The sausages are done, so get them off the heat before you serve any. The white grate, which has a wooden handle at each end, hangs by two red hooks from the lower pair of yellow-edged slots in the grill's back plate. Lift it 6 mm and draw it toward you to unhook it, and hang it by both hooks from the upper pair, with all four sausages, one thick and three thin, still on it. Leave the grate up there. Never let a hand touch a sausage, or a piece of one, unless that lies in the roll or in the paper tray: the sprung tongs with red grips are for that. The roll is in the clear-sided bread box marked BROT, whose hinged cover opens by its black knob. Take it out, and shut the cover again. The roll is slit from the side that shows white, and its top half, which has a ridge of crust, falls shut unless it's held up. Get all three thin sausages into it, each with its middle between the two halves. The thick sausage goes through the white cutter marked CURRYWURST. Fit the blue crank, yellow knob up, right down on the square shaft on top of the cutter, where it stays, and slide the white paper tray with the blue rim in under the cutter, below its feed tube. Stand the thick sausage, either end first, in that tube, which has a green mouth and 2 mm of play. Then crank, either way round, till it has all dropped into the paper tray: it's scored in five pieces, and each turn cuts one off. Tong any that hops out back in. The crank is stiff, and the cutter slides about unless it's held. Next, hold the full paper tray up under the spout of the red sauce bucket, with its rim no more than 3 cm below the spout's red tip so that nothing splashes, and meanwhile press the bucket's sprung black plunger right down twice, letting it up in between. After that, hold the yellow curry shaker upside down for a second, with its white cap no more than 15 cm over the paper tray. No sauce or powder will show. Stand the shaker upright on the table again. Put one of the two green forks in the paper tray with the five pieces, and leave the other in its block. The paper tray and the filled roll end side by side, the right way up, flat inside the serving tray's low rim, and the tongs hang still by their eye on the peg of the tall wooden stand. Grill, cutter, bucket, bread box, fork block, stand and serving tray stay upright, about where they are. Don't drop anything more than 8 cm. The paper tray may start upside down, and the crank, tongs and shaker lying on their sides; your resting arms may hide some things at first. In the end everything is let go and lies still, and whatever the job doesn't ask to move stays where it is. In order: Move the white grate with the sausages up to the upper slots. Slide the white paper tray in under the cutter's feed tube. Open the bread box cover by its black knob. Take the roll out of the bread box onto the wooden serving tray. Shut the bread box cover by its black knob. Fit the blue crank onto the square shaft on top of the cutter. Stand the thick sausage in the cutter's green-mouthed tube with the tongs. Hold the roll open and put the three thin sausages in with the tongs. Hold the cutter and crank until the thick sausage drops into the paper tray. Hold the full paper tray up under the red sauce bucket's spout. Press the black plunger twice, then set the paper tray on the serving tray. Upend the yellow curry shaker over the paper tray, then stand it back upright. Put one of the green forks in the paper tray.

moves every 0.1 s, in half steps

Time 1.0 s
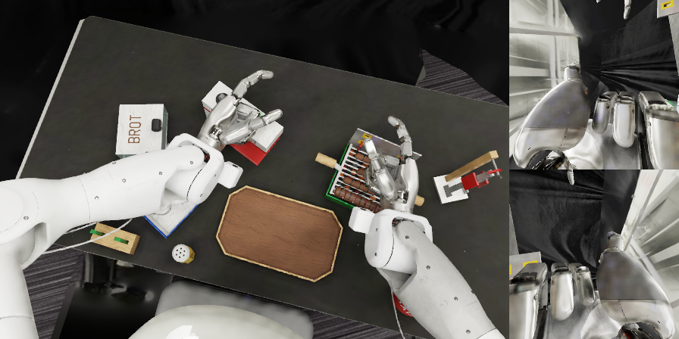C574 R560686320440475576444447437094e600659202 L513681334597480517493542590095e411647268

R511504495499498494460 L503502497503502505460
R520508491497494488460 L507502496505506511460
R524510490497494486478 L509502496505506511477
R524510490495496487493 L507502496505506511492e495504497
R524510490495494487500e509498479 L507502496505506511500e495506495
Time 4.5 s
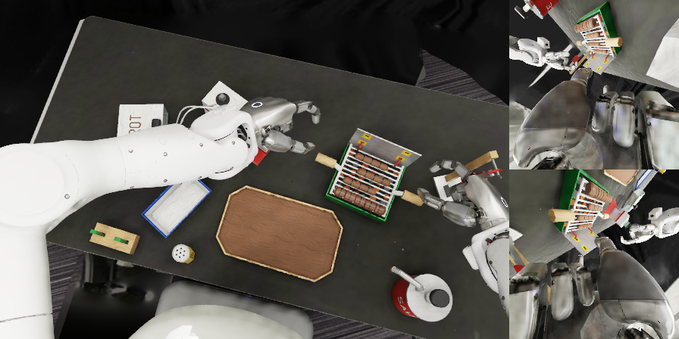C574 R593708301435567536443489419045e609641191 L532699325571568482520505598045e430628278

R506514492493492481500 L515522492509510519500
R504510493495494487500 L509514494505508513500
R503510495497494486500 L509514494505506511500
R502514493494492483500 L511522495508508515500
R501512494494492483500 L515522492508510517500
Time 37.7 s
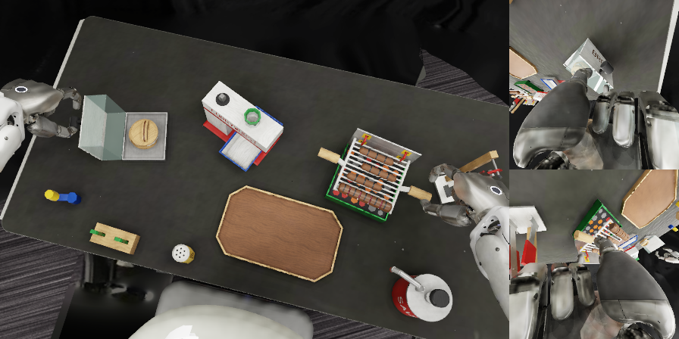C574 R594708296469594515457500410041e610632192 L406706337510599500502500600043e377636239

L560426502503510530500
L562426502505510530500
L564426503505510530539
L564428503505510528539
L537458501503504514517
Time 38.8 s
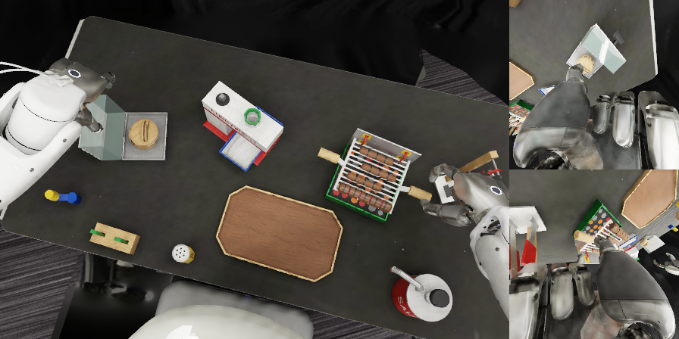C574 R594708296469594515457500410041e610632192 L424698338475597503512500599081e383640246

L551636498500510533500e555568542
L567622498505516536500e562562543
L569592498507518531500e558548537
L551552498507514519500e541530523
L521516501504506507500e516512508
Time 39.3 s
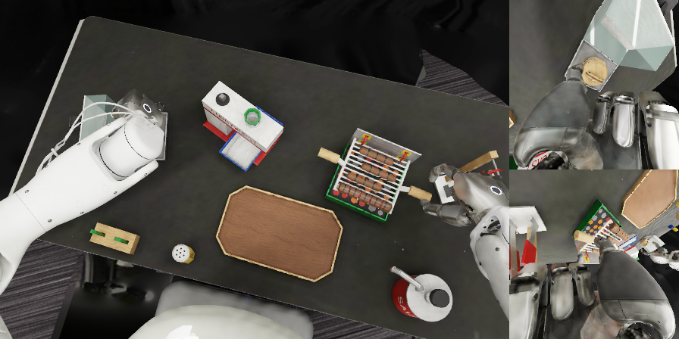C574 R594708296469594515457500410041e610632192 L438722337452587511523501597081e395653255

L505500503
hold
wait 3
L497512497500504500500
L495524495500506500500
L493528496500506500500
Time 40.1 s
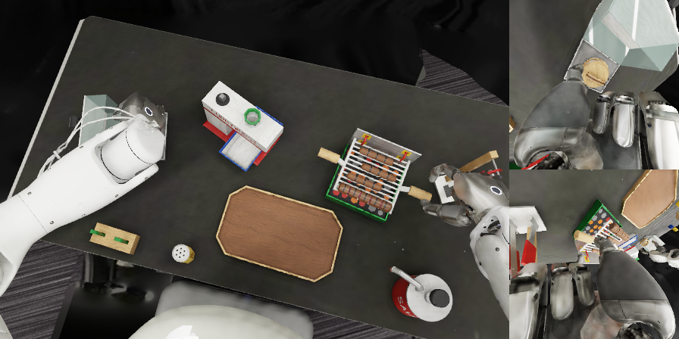C574 R594708296469594515457500410041e610632192 L438725337451586513526500597081e395653255

L495522497500506500500
L494522499e500486508
L492524502e503488512
L491522506
L492526502
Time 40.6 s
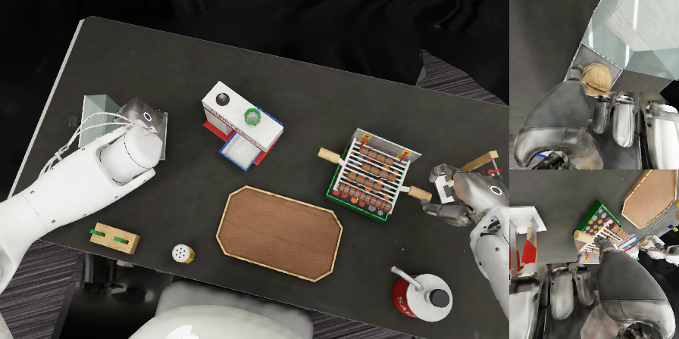C574 R594708296469594515457500410041e610632192 L435731337452586514528500596081e396652256

L494526501
L496518501
L500506498500500498460
L502502500500500498460e499490506
L502502500500500500460e501490506
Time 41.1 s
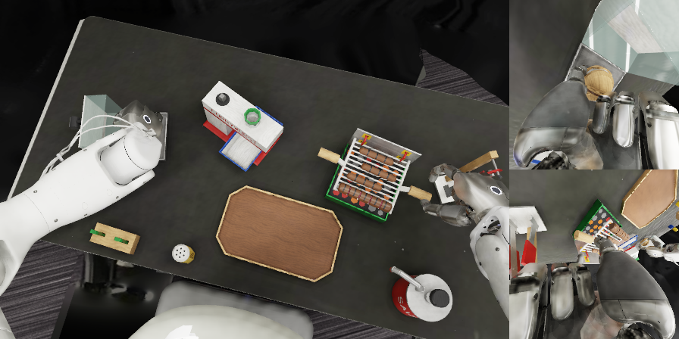C574 R594708296469594515457500410041e610632192 L434735337452587514528500596068e396652256

L500498500500500500460
L500500500500500500460
L500458500
L500416500
L512424491500516500490
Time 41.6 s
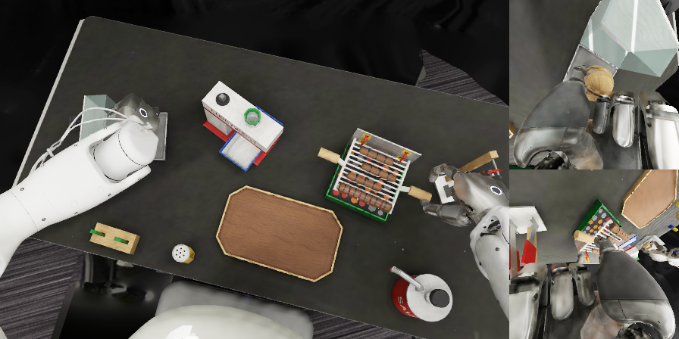C574 R594708296469594515457500410041e610632192 L435726337452586514528500596068e394648256

L525450477500532500490
L529456477500536500490
L529454477500536500490
L515474486500520500490
L500494498e499484502
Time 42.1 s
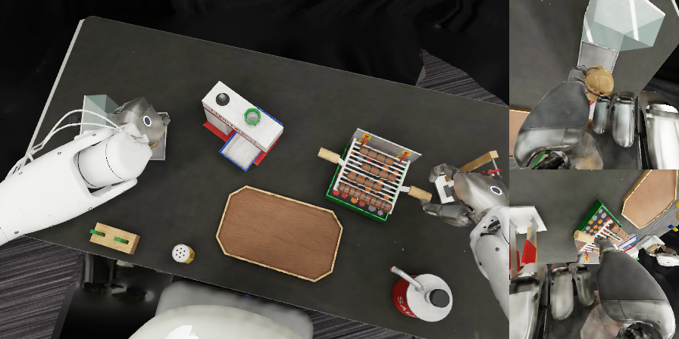C574 R594708296469594515457500410041e610632192 L441715332458586527554500584068e387640253

Le501488506
L501496504
hold
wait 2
L519506491500504498490e505502505
L563522472500514498490e518510516
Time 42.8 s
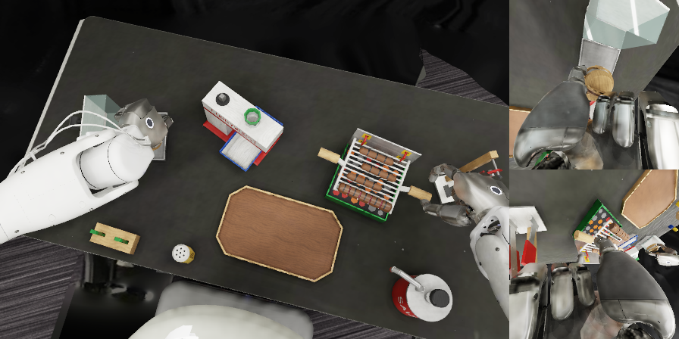C574 R594708296469594515457500410041e610632192 L443715331458587527555500584067e388638254

L617538447500526498490e537516532
L654544420499538496490e554518545
L666544394499546496490e565514550
L656538380500548498490e574508550
L631530378502546500490e575502548
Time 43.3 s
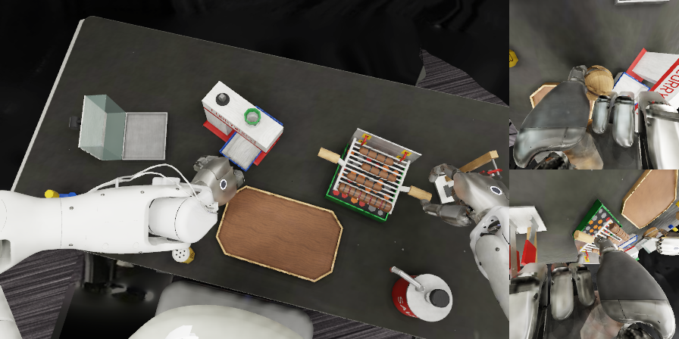C574 R594708296469594515457500410041e610632192 L484728303474588540583500555067e404642266

L597522388502540501490e569494539
L563514413502532501490e554492528
L533508449502520501490e533494517
L510502483502506501490e512498505
hold
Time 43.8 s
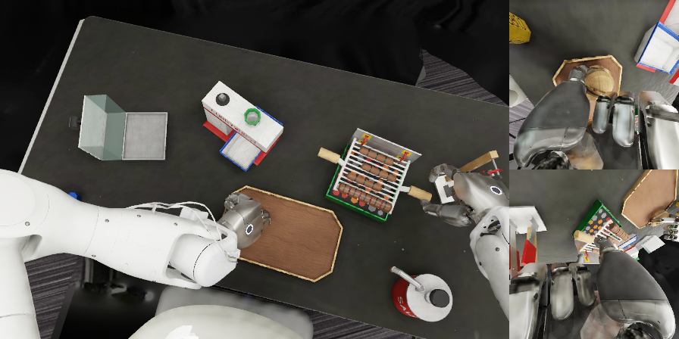C574 R594708296469594515457500410042e610632192 L496731288481586547593500538067e414641272

hold
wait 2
L502510493505498488490
L507518486511496477490
L501514487506498484490
L499510496
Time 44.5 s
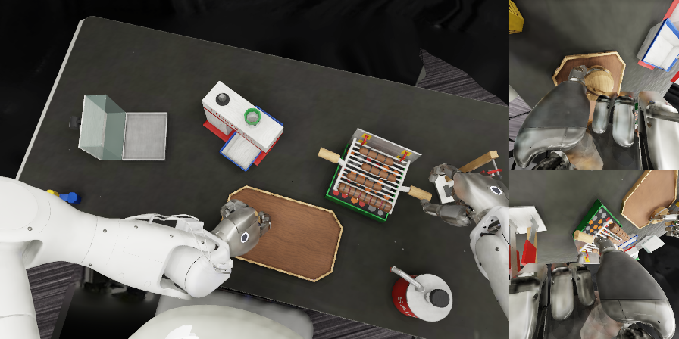C574 R594708296469594515457500410042e610632192 L497733286489586551591488539067e413645270

L500510500
L500506500500500500519
L500502500500500500519
L500502500500500500515
hold
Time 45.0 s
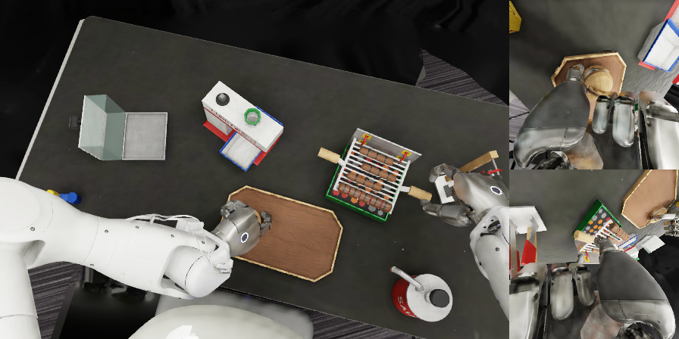C574 R594708296469594515457500410042e610632192 L497734286489585551591488539079e413645270

hold
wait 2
L502458483
L503418468
L501420485500500500460
L498462500500498500460
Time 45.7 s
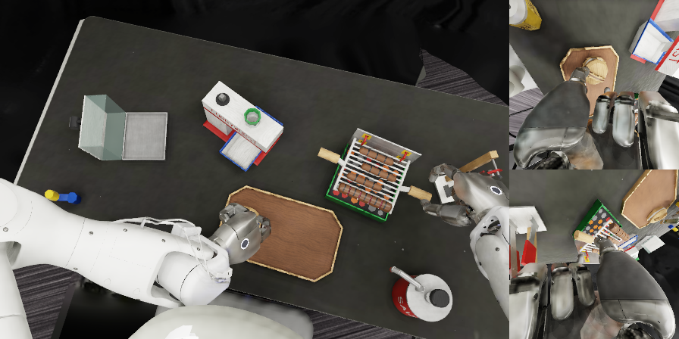C574 R594708296469594515457500410042e610632192 L497721282490586551591488539048e409640270

L499492502500498500460
L498500500500500502462
L498500500500500502480
hold
hold
L497500503498498499500e495500497
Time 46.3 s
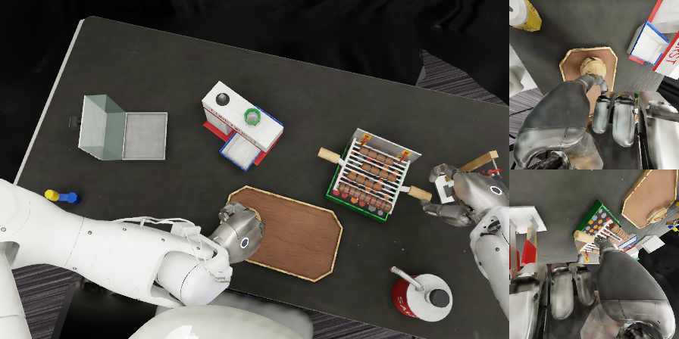C574 R594708296469594515457500410042e610632192 L497721282489586551591488540000e408639269

L482500512491490498500e479502489
L463500527486478495500e461504476
L444500540482468494500e446504466
L423496549478462493500e436498456
L404490556477456491500e427490445
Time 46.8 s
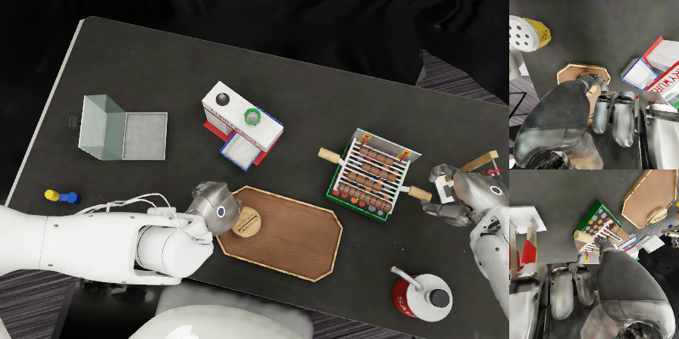C574 R594708296469594515457500410042e610632192 L485720290484592535579491561000e397640262

L387482562479454489500e425482436
L373472563483454488500e428468431
L364460559487454489500e434456430
L365448555492458492500e444448429
L370438550496464493500e456442435
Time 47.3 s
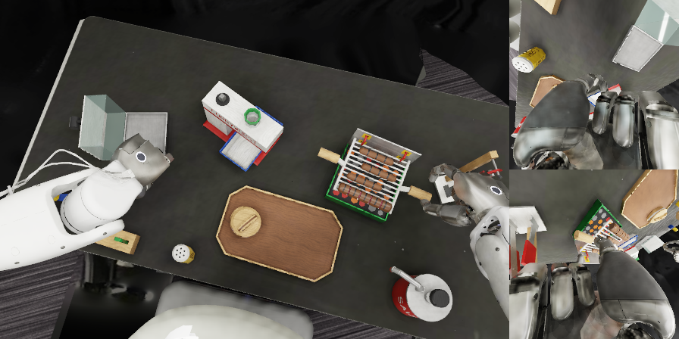C574 R594708296469594515457500410042e610632192 L452710307484598513545495589000e379630244

L383430543501472494500e465438439
L404428535503478495500e475440448
L426432528505482497500e486450460
L449446520503488497500e493460471
L469472509e499472486
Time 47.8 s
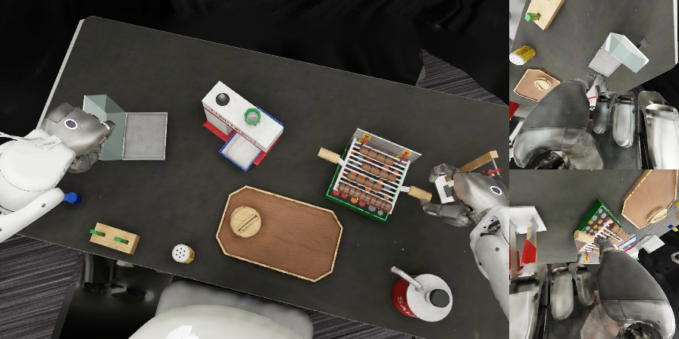C574 R594708296469594515457500410042e610632192 L428691316487598513526491596000e373616232

L488494501e499488496
hold
hold
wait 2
L499500506e500504502
L500498527504502499500e503516512
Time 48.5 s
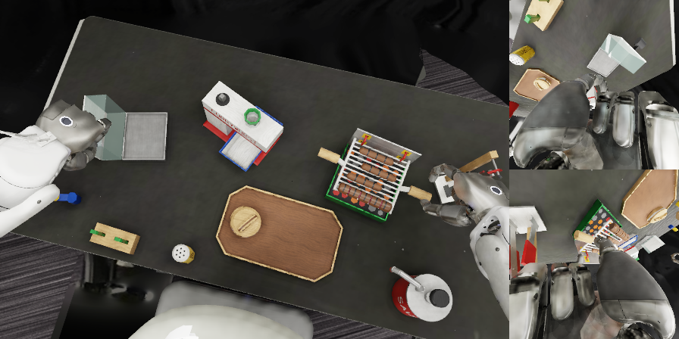C574 R594708296469594515457500410042e610632192 L427691318487598513526491596000e374617232

L500498553506504499500e506530523
L496502571506504499500e509546531
L488508577505500497500e511560530
L470520573501494494500e514576523
L447544560494488491500e516586515
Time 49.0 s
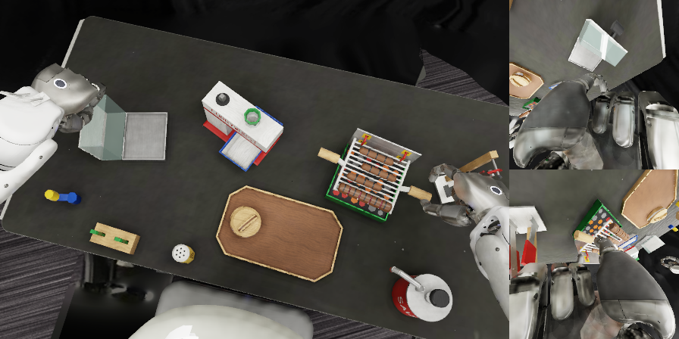C574 R594708296469594515457500410042e610632192 L421693338490598516524486596000e376631238

L432558543491482488500e516584506
L419572522487478489500e518580496
L412580501485478489500e516572488
L418580483483478488500e514560482
L434568473486482491500e510546483
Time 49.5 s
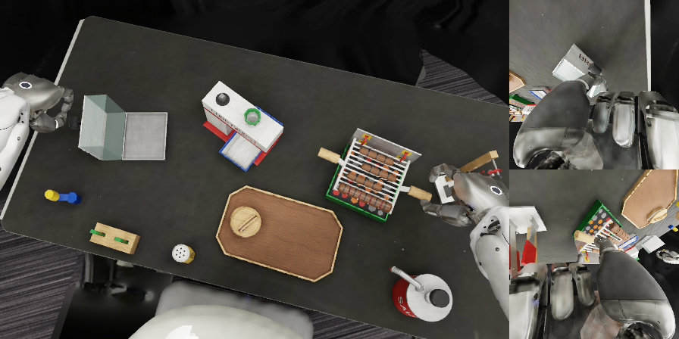C574 R594708296469594515457500410042e610632192 L399712340499600503503497600000e380649237

L460544479491490496500e505526488
L487518491496496499500e503510497
hold
hold
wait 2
L500512500
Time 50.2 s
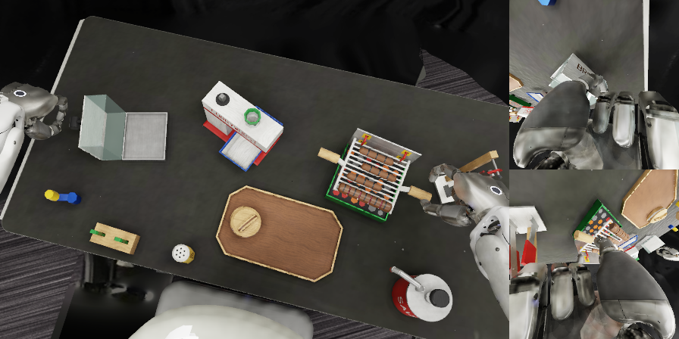C574 R594708296469594515457500410042e610632192 L396716338500600500500500600000e381653236

L500524500
L500526500
L500526502
L502526501e502496508
L502518500e498488507
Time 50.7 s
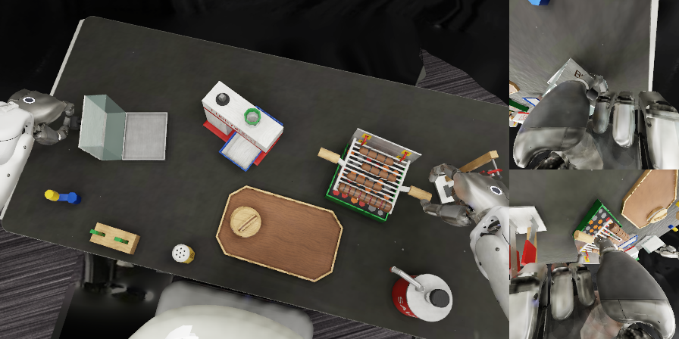C574 R594708296469594515457500410042e610632192 L396723338500600500500500600000e383654237

L511488502
L527466502
L531464501
L535468500
L539470499
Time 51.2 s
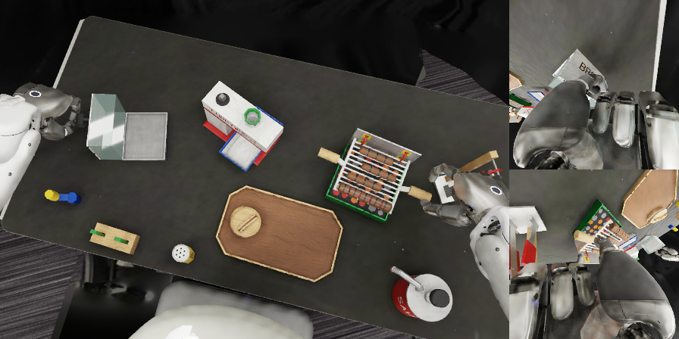C574 R594708296469594515457500410042e610632192 L404716338499600500500500600000e381652237

L541474498
L535482500
L529488501
L527490500
L520492499
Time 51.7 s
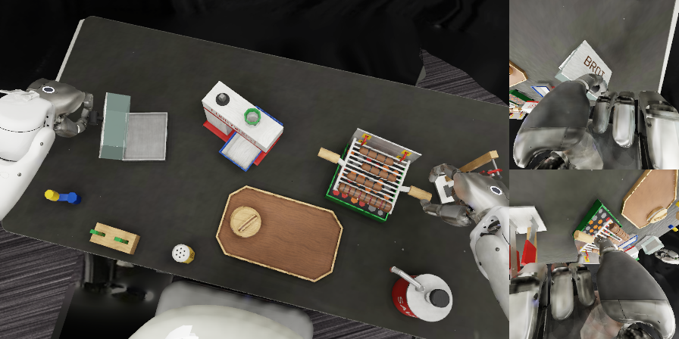C574 R594708296469594515457500410042e610632192 L411712338499600500500500600000e382653237

L521494501
L527494500
L529494499
L527496500
L527496500
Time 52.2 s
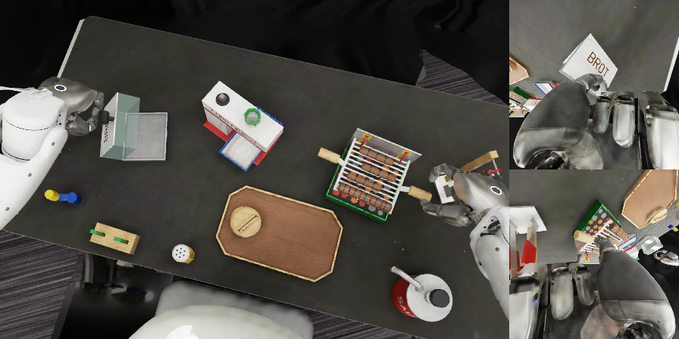C574 R594708296469594515457500410042e610632192 L418710338499600500500500600000e384655239

L529496499
L529498499
L529498499
L520498499
L520500499
